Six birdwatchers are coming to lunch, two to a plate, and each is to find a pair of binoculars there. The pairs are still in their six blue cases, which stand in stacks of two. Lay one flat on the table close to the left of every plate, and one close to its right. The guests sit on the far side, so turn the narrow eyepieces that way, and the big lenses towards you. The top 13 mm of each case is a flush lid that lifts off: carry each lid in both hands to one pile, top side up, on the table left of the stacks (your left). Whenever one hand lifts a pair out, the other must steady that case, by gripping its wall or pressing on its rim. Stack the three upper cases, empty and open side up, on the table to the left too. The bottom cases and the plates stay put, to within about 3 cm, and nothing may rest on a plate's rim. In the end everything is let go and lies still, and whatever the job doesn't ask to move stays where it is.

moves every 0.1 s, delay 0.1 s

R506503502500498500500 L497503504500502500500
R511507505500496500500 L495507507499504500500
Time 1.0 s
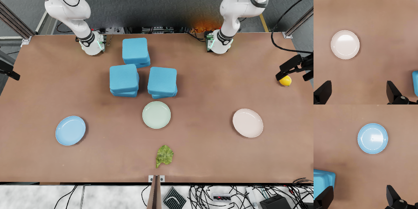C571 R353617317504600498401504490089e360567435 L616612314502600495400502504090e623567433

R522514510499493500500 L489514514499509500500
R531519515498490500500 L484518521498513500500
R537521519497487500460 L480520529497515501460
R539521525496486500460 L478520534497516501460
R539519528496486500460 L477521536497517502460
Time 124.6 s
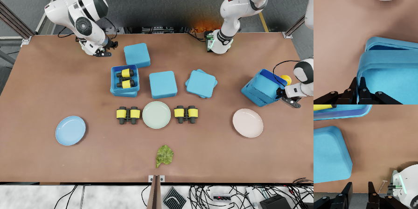C571 R417688422497588547400500494030e357565472 L698713337514598516423500563006e638579411

L498503499
L498503499
L498503499
L498503499
L498503499
L498503499
L498503499
R500500496500503500500 L498503499500500500524
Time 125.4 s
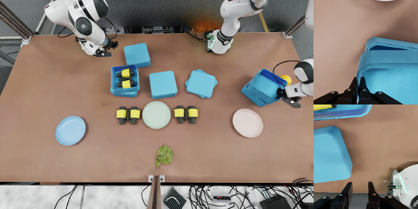C571 R417688422497588547400500494030e357565472 L698713337513598516423500563006e638579411

R501501492500506500500 L498503499500500500524
R501502483500511500500 L498502499500500500524
R501503476500515500500 L499500500500500500513
R501505472500518501500 L501492500
R502506470501519501500 L501485500
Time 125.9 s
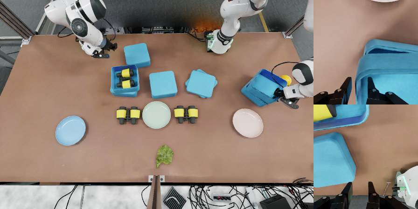C571 R418688418503589546400502503030e357565471 L697716337513598516423500564030e638580410

R503507469502519502500 L499470500
R503509469503519502500 L496458502
R504509468503518502500 L486452503500501500500
R505509466503518502500 L477451504
R507508464504519502500 L463459505500503500532
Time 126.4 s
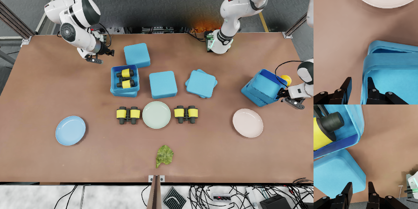C571 R418689408514589543403503526030e358564469 L697708334513598515423500563030e637578412

R507508463504519502500 L454469505500504500532
R507508463504519502500 L450477507500504499532
R507508463504518502500 L448484510499504498519
R506509463504518502500 L449487513499503498507
R506509464504518502500 L452488514499503498500
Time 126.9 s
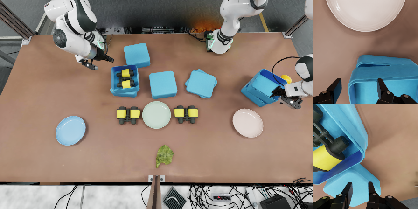C571 R419690398524589539412503547030e360564464 L681701330511599512427500568063e633574418

R506509463504519502500 L454488513498504497500
R506509463504519502500 L454489512498504497500
R506509464504518502500 L455489511498504497500
R506510463504518502500 L454490511498504497500
R506510463504518502500 L455490510497504496500
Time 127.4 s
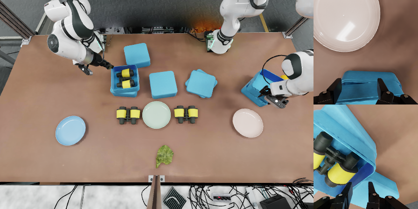C571 R419691387533589532425503566030e362564459 L662701329509599510430499572062e629571422

R506511463504518501500 L456490510497504496500
R505511463503518501500 L456490510497504496500
R505511463503518501500 L456490510497504497500
R505511463504518501500 L457490510497504497500
R506511463504518501500 L457490510497504497500
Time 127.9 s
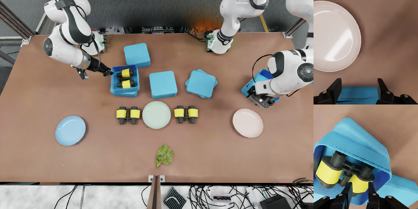C571 R420692376540589524442503582030e364564454 L643701328509599507434500576062e625570424

R506512462504519501500 L457490511496504497500
R505512463504518501500 L458490511496503497500
R505513463504518501500 L458490512496503497500
R505513463504518501500 L458490513497504497500
R506513463504518501500 L459490513497504497500
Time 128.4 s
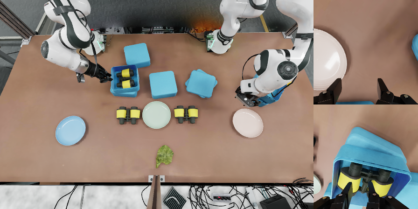C571 R421693365544588515463503593030e365564449 L625701327508600504439502579062e622570426

R506513464503517501500 L459490513496504497500
R506513464503517501500 L459490513496504497500
R507513466503516500500 L460490514496503497500
R507512474504511500500 L460490514496503497500
R507512482504506500500 L460490514496504497500
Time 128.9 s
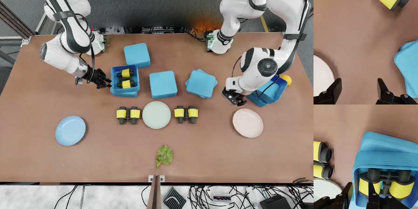C571 R421694354547588505483503599030e366565445 L606701328508600502443503582062e619569427

R507511487503503501500 L461490513496504497500
R506510489503502501500 L461490513496504497500
R506509491503502501500 L461491512495504497500
R506509492503501501500 L461491510495504497500
R505509493 L461491509495504497500
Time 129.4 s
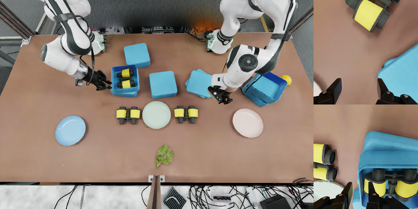C571 R421695352547588504488502599030e367565443 L588700331506600499448504585062e615569428

R504509495 L461491508495503497500
R502507498 L462492507496503497500
R499503500 L461493506496504497500
R498499501 L460495506496504497500
R497496502 L460496505496504497500
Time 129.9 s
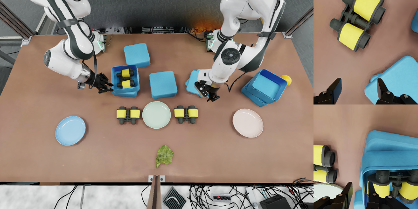C571 R423698350547588506488499599030e369566438 L570699334504600496452505588062e612569429

R498496503 L460498506496504497500
R498496503 L459498506495504497500
R498496504 L460498506495503497500
R498496504 L459498506495503497500
R498496503 L458497506495503498500
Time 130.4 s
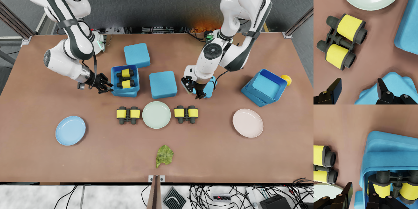C571 R423698350546588506488499599030e369566438 L553699338503600494457506590062e608571428

R499496503 L459497505495504498500
R499496504 L458497505495504498500
R499498504 L458498505495504498500
R499499504 L458498505495504498500
R498501504 L458498506495504498500
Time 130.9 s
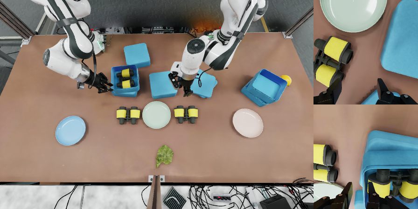C571 R423697350546588506487500599030e369566439 L535698342500600492462508592062e603573426

R498502503 L457497506495503498500
R498501502 L458497506495503498500
L458497507495503498500
L459497508495504497500
L460497509495504497500
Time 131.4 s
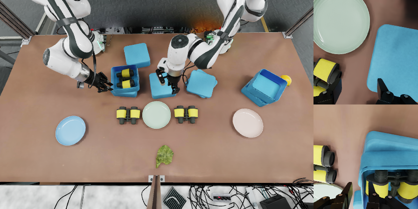C571 R422697351546588506488499599030e368566439 L517699346498599490467509594062e597576424

L460496510495503497500
L460496511495503498500
L461496511495503498500
L461496511495503497500
L461496511495503497500
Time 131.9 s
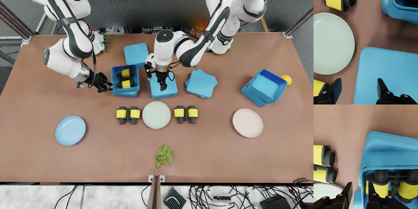C571 R422697351546588506487500599030e368566439 L500699352495599488472510596062e591580422

L460496511495503497500
L459496510495503498500
L459496510495503498500
L459496510494503498500
L458496510494503498500
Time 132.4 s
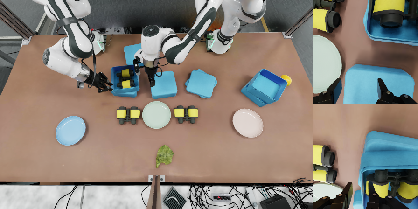C571 R422697351546588506487500599030e368566439 L484699359493599487477511597062e584584421

L457495510494503498500e479519496
L457495510494503498500e478520497
L460495509494503499500
L471495504495502498500
L476495503495501498500
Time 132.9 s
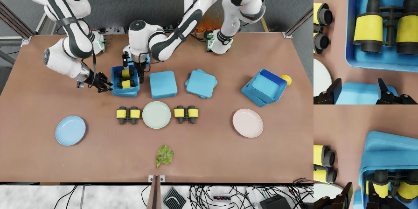C571 R422697351546588506487500599030e368566439 L467699366490599486483512598062e577591420

L480494502494501498500
L481494501494500498500
L484494502494500498500
L487494501494500498500
L490494500494500498500
